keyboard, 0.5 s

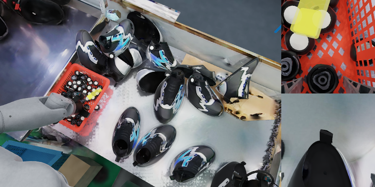R 416 865 -32, 19 88 43, 95 -4 -31, 82. L -280 985 282, 19 94 29, 83 0 -55, 38. Camera 992, 0 94 34, 100 0 0

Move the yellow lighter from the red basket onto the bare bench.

L> d5 r69 w20 e8
